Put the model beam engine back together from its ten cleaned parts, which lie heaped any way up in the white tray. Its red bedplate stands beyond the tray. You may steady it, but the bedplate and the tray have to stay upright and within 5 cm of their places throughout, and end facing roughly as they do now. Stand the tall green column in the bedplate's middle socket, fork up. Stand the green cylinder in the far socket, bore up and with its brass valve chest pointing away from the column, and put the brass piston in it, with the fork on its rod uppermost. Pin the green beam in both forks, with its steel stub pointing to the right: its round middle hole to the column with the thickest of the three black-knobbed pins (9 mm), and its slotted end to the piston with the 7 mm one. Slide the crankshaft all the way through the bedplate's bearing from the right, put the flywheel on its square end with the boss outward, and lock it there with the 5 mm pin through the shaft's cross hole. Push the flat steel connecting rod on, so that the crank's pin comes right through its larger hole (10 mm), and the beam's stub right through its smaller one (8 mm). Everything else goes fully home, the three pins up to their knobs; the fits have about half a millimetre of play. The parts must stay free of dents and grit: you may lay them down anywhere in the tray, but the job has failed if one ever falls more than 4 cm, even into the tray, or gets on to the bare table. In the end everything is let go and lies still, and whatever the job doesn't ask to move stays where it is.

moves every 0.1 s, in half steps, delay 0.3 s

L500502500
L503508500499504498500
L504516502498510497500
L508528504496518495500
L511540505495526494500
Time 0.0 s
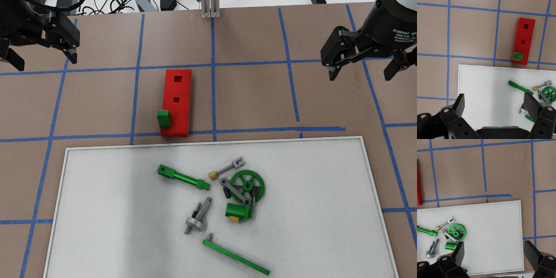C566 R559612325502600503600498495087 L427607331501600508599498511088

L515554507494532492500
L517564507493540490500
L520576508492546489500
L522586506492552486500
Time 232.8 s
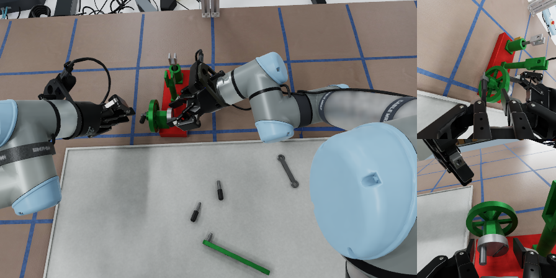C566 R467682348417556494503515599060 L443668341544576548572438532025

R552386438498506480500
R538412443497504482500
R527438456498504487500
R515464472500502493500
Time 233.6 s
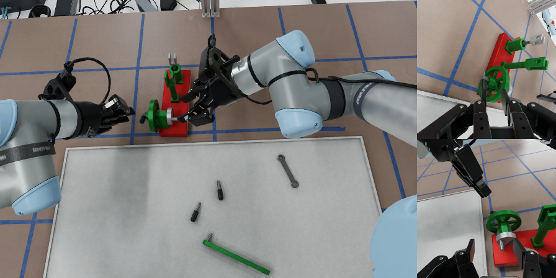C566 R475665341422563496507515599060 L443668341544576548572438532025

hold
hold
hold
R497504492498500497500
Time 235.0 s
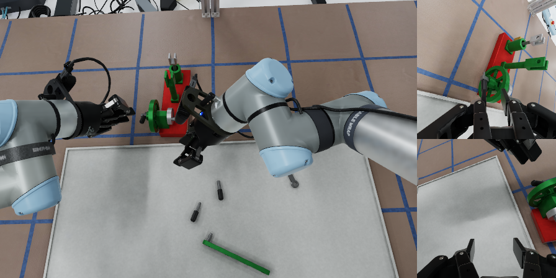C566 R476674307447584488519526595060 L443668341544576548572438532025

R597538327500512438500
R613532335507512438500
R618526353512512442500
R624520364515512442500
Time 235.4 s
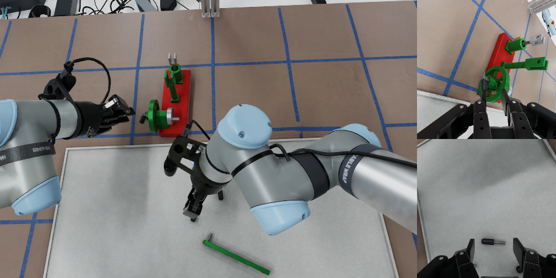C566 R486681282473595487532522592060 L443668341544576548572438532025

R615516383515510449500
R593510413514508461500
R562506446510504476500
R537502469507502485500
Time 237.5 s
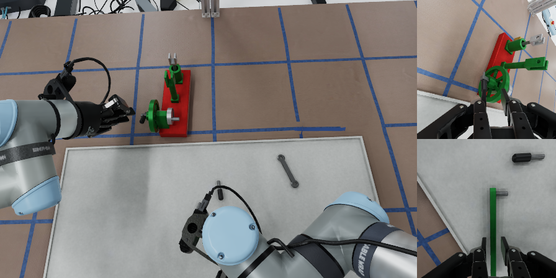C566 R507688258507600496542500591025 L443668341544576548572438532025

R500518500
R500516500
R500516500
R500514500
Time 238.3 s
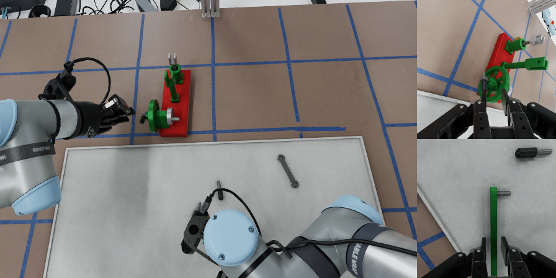C566 R508692257507600496542500591025 L443668341544576548572438532025

R501510502
R500510500
R500510500
R500510500
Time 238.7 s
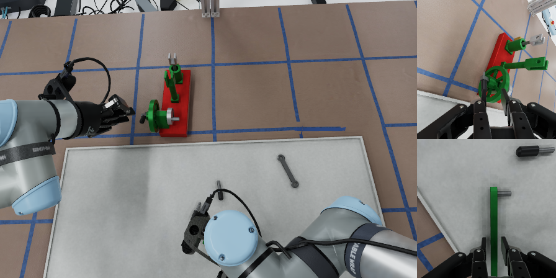C566 R508693258507600496542500591025 L443668341544576548572438532025

R500510500
R500508500
R501508502
R501508502
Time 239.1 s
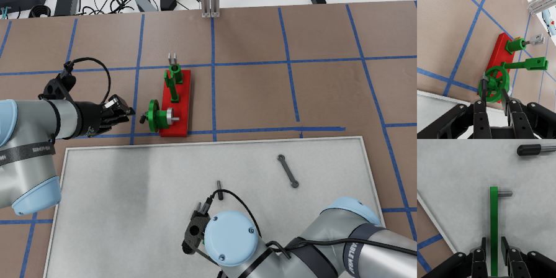C566 R508694257507600496542500591025 L443668341544576548572438532025

R501506502
R501504502
R500504500
hold
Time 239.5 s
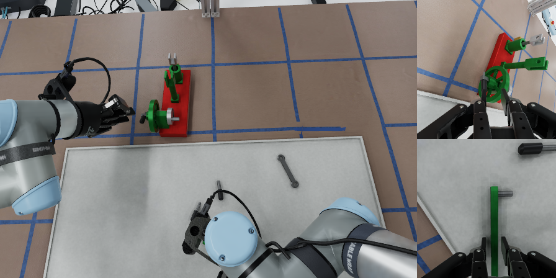C566 R508695257507600496542500591025 L443668341544576548572438532025

hold
hold
hold
hold
hold
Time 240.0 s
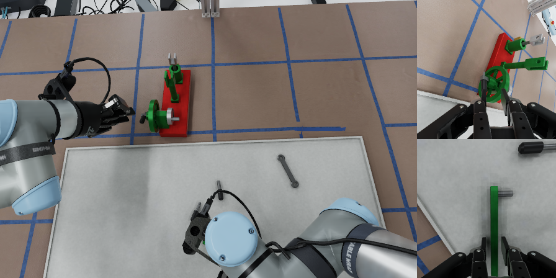C566 R508696257507600496542500591025 L443668341544576548572438532025

R500498500500500500474
R500498500500500500474
R500498500500500500474
hold
R500498500500500500485
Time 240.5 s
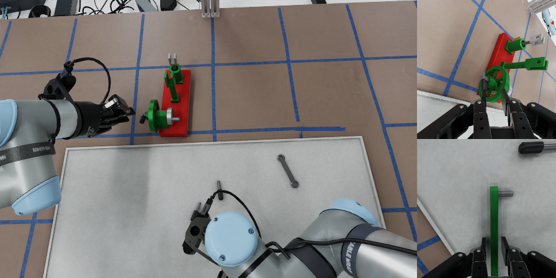C566 R508696257507600496542500591025 L443668341544576548572438532025

R500500500500500500489
R500500500500500500489
R500500500500500500489
hold
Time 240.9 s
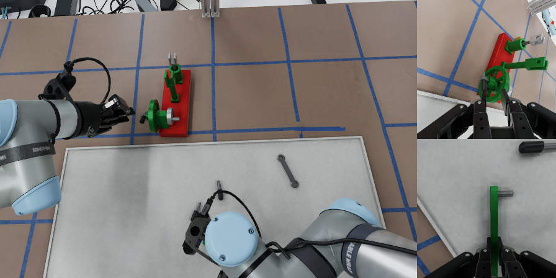C566 R508696257507600496542500591011 L443668341544576548572438532025

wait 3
R500490500
R500480500
R500454500
R500434503
R498442501
R498456501
R500474500
R500486500
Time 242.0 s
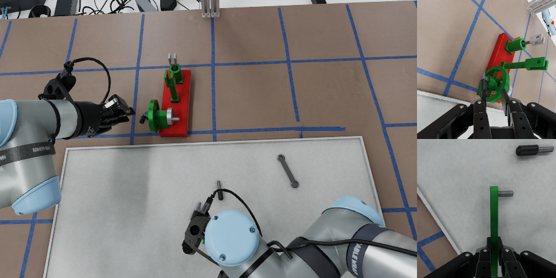C566 R508690257507600496542500591011 L443668341544576548572438532025

R500494500
hold
hold
hold
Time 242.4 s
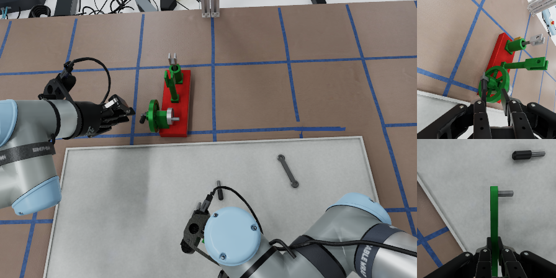C566 R508687257507600496542500591011 L443668341544576548572438532025

hold
R498500504497500500490
R497498512490500500490
R497492527481498501490
R497482544468498503490
R497470561457498506490
R497456578448500513490
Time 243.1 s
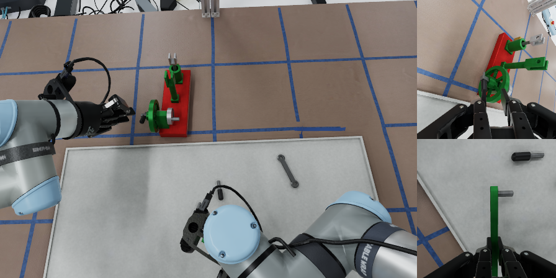C566 R508686258507600494542502591011 L443668341544576548572438532025

R501442593440502519490
R504426608435506527490
R511412618436510534490
R516402624438514540490
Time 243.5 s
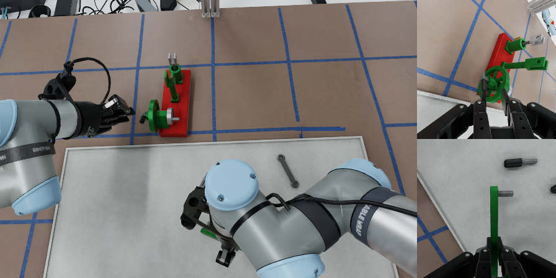C566 R507682267503596473541524588011 L443668341544576548572438532025

R521394628444518545490
R526394625451520545490
R527400616460520544490
R525412600468520538490
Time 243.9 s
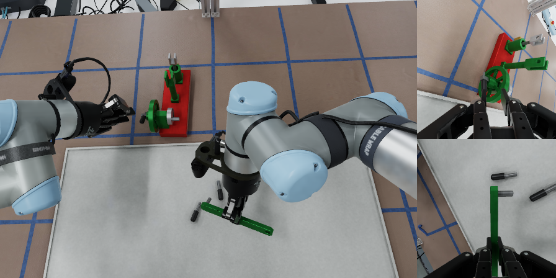C566 R508672280490587451539548578011 L443668341544576548572438532025

R522434575477516529490
R515456551486510518490
R509476530491506511490
R506488515496504505490
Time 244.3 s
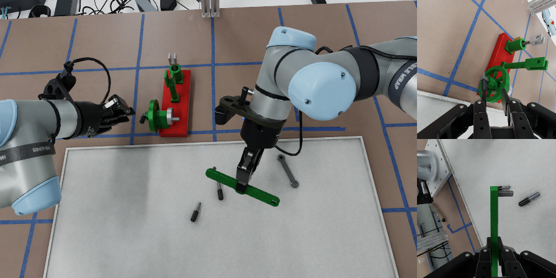C566 R512660294470574439535568565011 L443668341544576548572438532025

R503494508
R502498503
hold
hold
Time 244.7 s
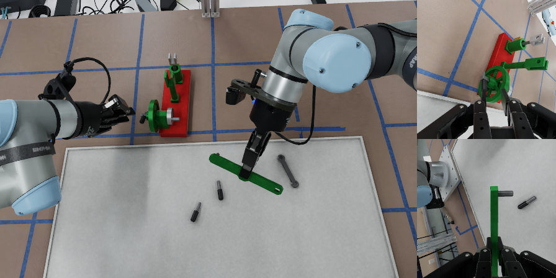C566 R512657297467571438534570563011 L443668341544576548572438532025

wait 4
L504496499502504503500
L519490496505514514500
L540476491511530529500
L563458484518548546500
L584440476524566561500
L601420466531580574500
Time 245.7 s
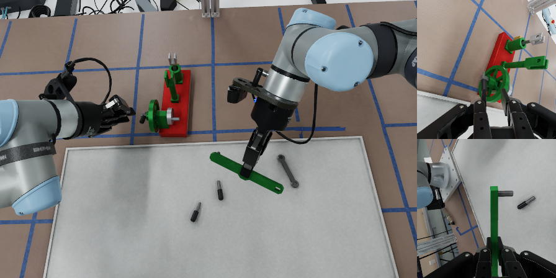C566 R513657297466571438534571562011 L445667340543577547577442527025

L613400455536592585500
L619382443537600589500
L618370435538602591500
L609364429538598586500
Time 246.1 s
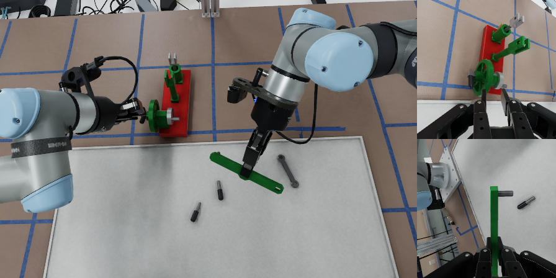C566 R513657297466571438534570562011 L455660338535582544592461500025

L596368428535588579500
L578382434530574565500
L557408449523556550500
L536438464515536531500
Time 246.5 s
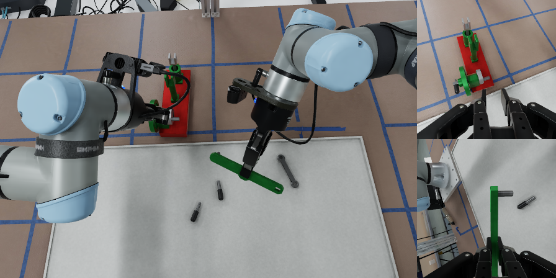C566 R513657297466571438534570562011 L470643329521586546588504453025

L522462479508522519500
L512480489504510509500
L506490495502506506500
L503494498
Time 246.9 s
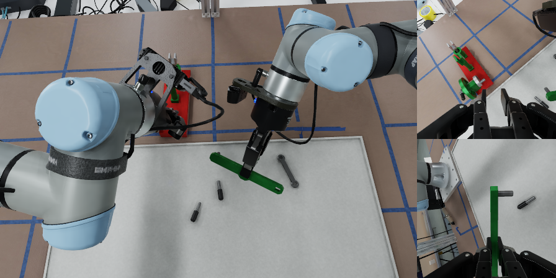C566 R513657297466571438534570562011 L475635324516586549576521439025

L502496499
hold
hold
hold
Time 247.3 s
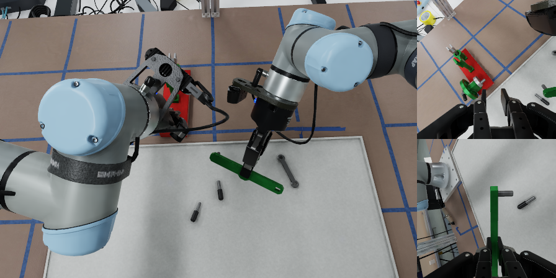C566 R513657297466571438534570562011 L476634324515586550575523438025

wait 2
L503504498501502502500
L515514494505512511500
L533530484513528525500
L553548471518546542500
L571562459527564557500
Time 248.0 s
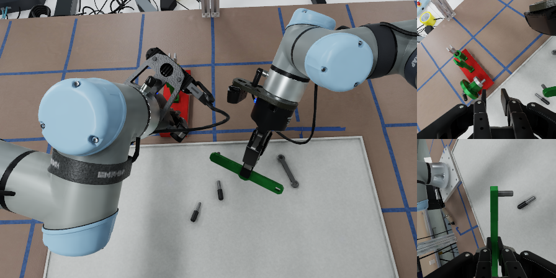C566 R513657297466571438534570562011 L476633323515585550574524437025

L587570442531576571500
L595572427536586580500
L598568410540590587500
L594560398540588587500
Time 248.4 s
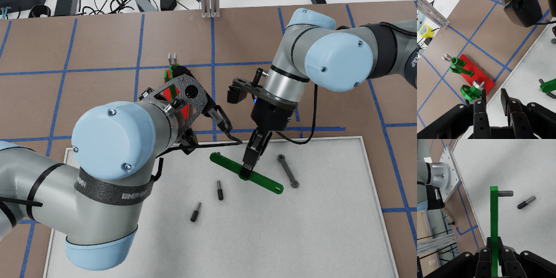C566 R513657297466571438534570562011 L483639320510583555554542427025

L585550392539582585500
L572540394536572577500
L555532406532560565500
L539522428523544550500
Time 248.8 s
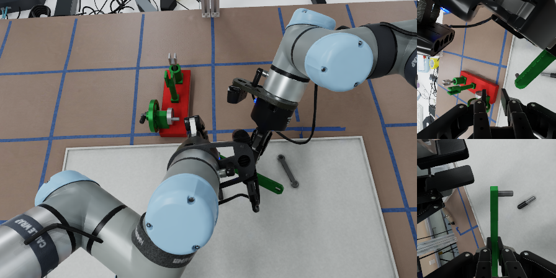C566 R513657297466571438534570562011 L495647309504575566506565425025

L524516451516528533500
L513510471508516519500
L506506484504508509500
L501504492502504506500
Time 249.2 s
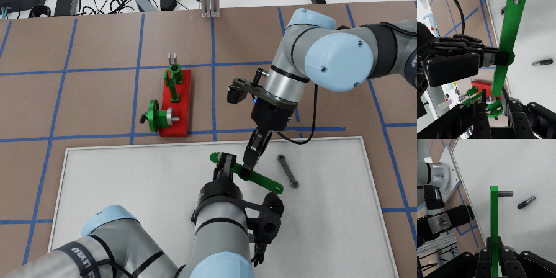C566 R513657297466571438534570562011 L501650299502567574471571436025

L499504496
L500504497
L499504498
hold
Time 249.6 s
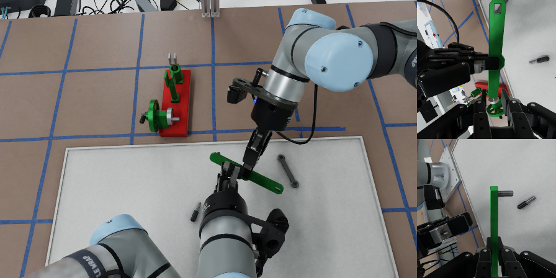C566 R513657297466571438534570562011 L502650297502566575466571439025

hold
hold
hold
hold
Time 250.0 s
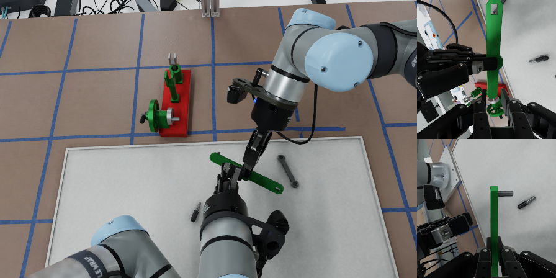C566 R513657297466571438534570562011 L502651297502566575465571439025

L502504506499500498510
L503508510499500498510
L503512515499500498510
L503514518499500498510
L503512518
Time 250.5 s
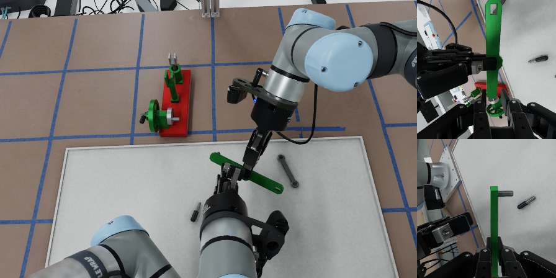C566 R513657297466571438534570562011 L502651297502566575465571438025

L502512516
L502510516
L502510513
L502508513
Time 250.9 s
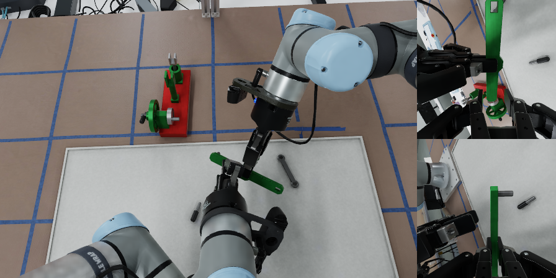C566 R513657297466571438534570562011 L502653299502566575466571438035

L501508512
L501506512
L503506510
L501504509
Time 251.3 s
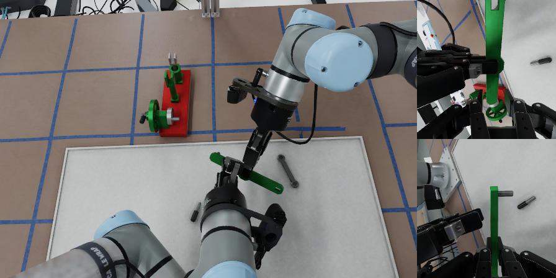C566 R513657297466571438534570562011 L502654300502567575466571438035

L501504509
L501504509
L501504509
L501504509
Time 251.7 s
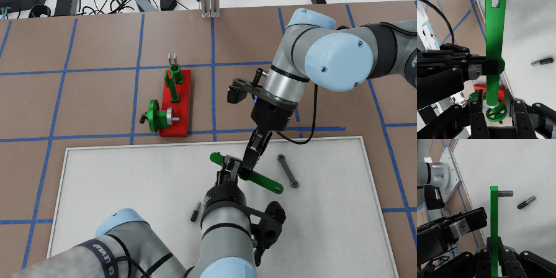C566 R513657297466571438534570562011 L502655301502567575466571438035

L500504507
L502504506
L502504506
L503504508
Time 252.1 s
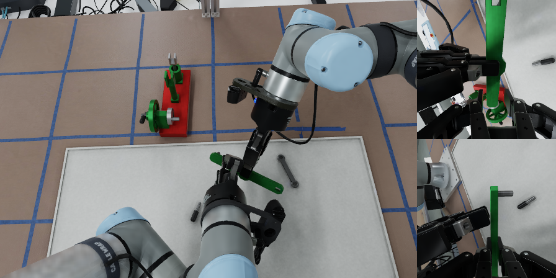C566 R513657297466571438534570562011 L502656302502567575466571438035

L501504509
L500502507
L502502506
L501500504
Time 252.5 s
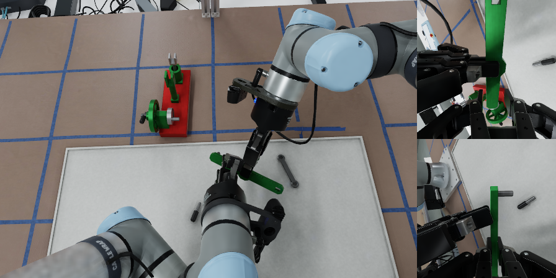C566 R513657297466571438534570562011 L502656303502567575466571438035

hold
hold
hold
hold
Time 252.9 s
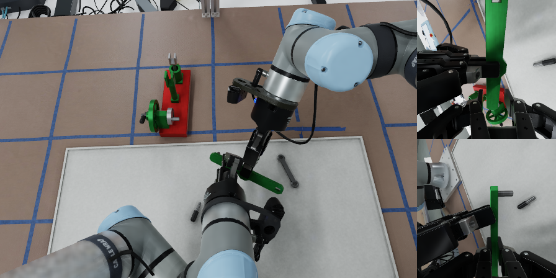C566 R513657297466571438534570562011 L502657304502566575466571438035

L500500500500500500465
L500500500500500500465
L500500500500500500465
hold
L500500500500500500478
L500500500500500500480
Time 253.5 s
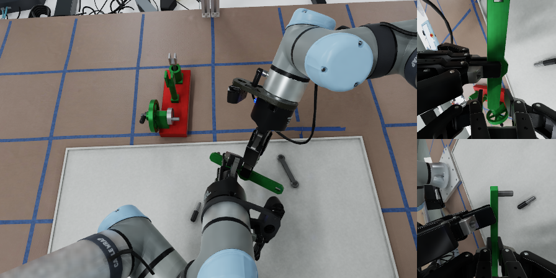C566 R513657297466571438534570562011 L503657304502566575466571438022

L500500500500500500480
L500500500500500500480
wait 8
R500500500500500500514
R500500500500500500514
R500500500500500500514
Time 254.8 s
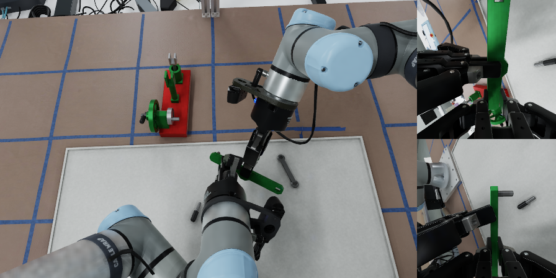C566 R513657297466571438534570562011 L503656304502566575466571438020

R500500500500500500514
R500500500500500500511
hold
hold
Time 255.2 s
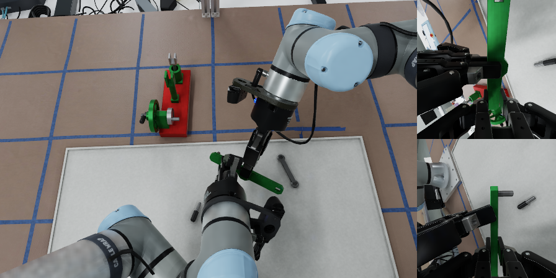C566 R513657297466571438534570562025 L503656304502566575466571438020

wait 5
R503492508
R507482513
R513444525
R519412533
R517420530
R512436521
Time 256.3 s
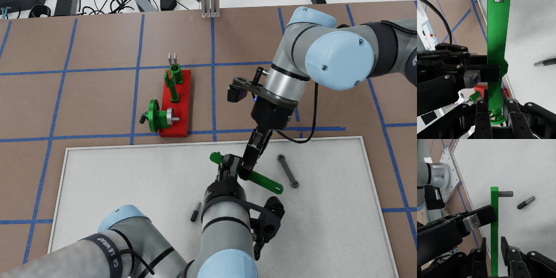C566 R513655298466571438534570562025 L503656304502566575466571438020

R508462511
R505480506
R502490503
R501494502
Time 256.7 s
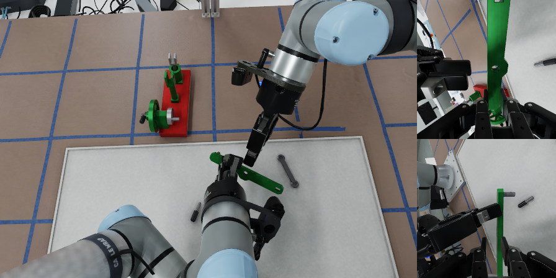C566 R515647301466571438534571562025 L503656304502566575466571438020

hold
hold
hold
hold
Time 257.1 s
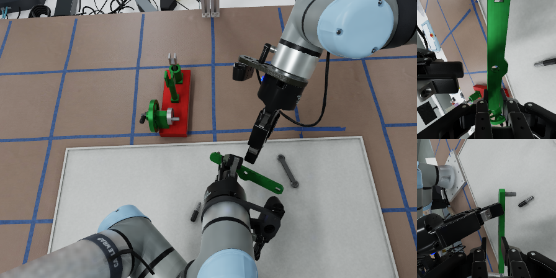C566 R515646302466571438534571562025 L503656304502566575466571438020

hold
L486490498496498498490
L472478498493496497490
L436452497485494493490
L406430496480490490490
L382412494473488487490
L367400493471486484490
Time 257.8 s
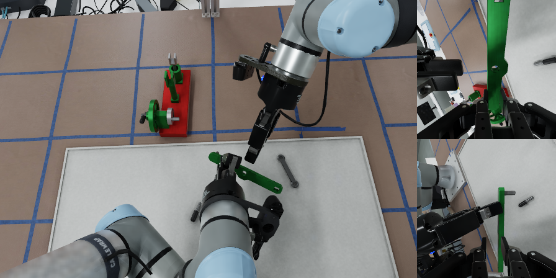C566 R515646302466571438534570562025 L499654304502569573468569436020

L358394491468486483490
L354392489468486483490
L353390488468486483490
L390414491476488488490
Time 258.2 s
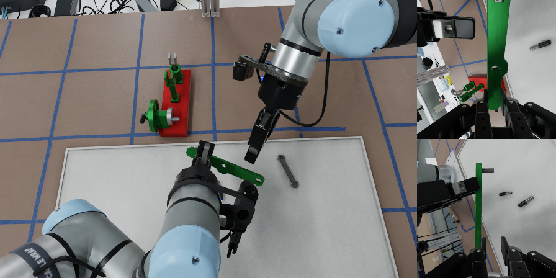C566 R515646302466571438534570562025 L486644304502575566474564428020

L389414489476488488490
L423438492483492490490
L446456494488494494490
L469474495492496496490
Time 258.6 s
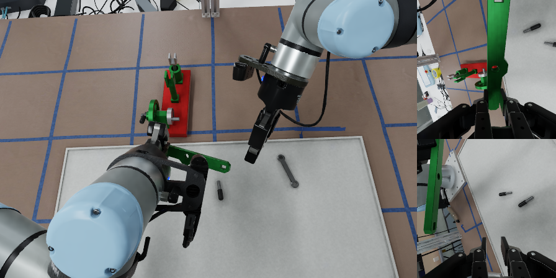C566 R515646302466571438534570562025 L469631303504583555483555418020

L485486496
L493492497
L497496500
hold
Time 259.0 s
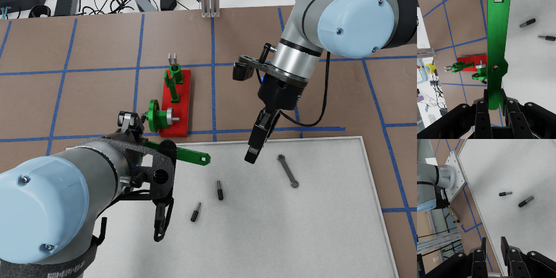C566 R515646302466571438534570562025 L464628302505585552486552416020

hold
hold
L501502502
L504508502494502499490
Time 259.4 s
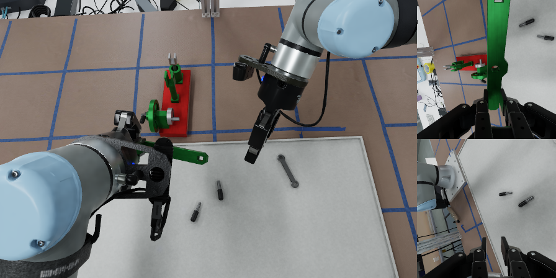C566 R515646302466571438534570562025 L464627302505586551486551415020

L506518505487502499490
L510532510479502498490
L512544513469500498490
L516556516458500496490
L518566514448498493490
L519572513440498492490
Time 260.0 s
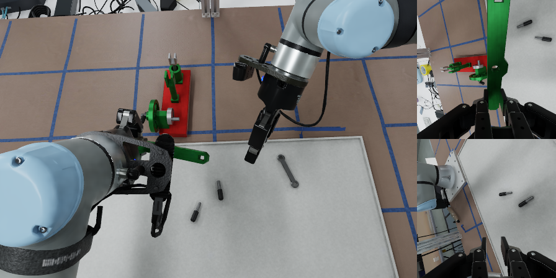C566 R515646302466571438534571562025 L464629303506589546486547413020

L521576512432496488490
L521578509425492485490
L524576505417488481490
L524570502413484479490
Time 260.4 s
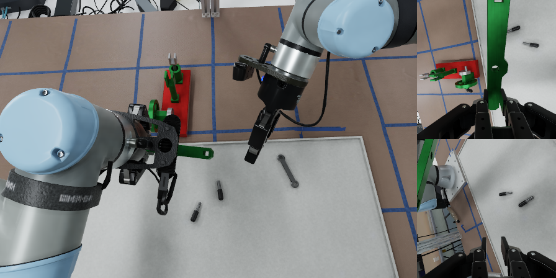C566 R515646302466571438534571562025 L467637305508596526487527404020

L524562502408480475490
L525552504406476472490
L524540510403470469490
L524526517401466468490
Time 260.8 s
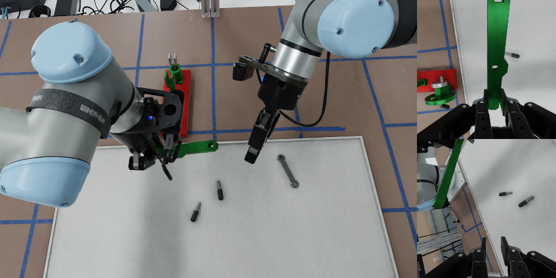C566 R515646302466571438534571562025 L469646305515599492493493400020

L524514527399460467490
L524502540399456467490
L521494554401450465490
L518488569402448467490
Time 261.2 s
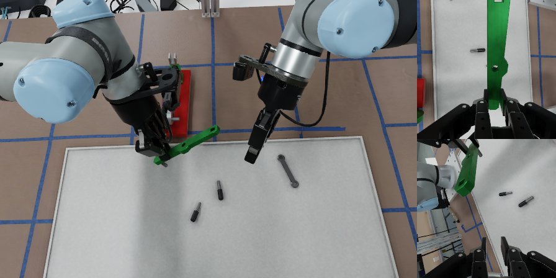C566 R515646302466571438534570562025 L473651307533582453502450414020

L511484583405444467490
L505482600407442471490
L499484612411442473490
L492490622414442476490
